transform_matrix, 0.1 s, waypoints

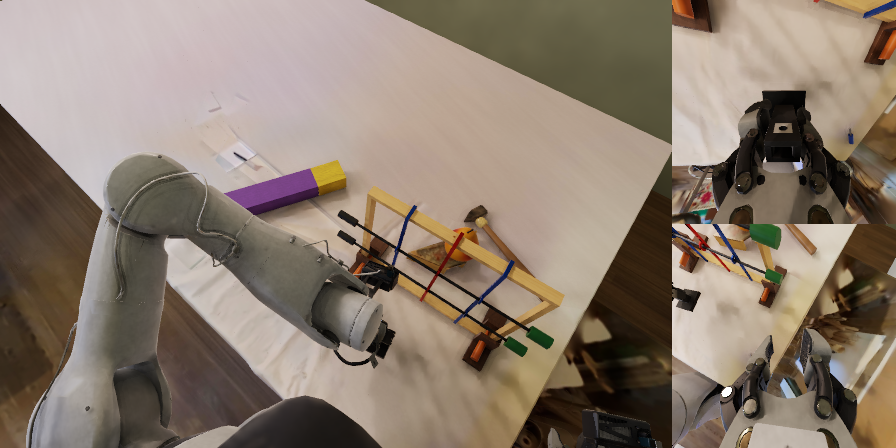R 413 -254 212, 61 36 -70, 50 -87 -1, 38. L 375 80 93, 30 -13 -95, 23 -95 21, 30. Camera 177 17 868, 38 33 -86, 66 -75 0
right matrix: 0.610 0.501 0.613 0.413 0.349 -0.865 0.360 -0.254 0.711 -0.005 -0.703 0.212; gripper: 0.038
left matrix: 0.927 0.230 0.297 0.375 0.279 -0.951 -0.133 0.080 0.251 0.206 -0.946 0.093; gripper: 0.030

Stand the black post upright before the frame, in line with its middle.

right matrix: 0.612 0.499 0.614 0.413 0.345 -0.867 0.361 -0.254 0.712 -0.009 -0.702 0.212
left matrix: 0.940 0.076 0.333 0.384 0.085 -0.996 -0.014 0.048 0.330 0.042 -0.943 0.068; gripper: 0.000
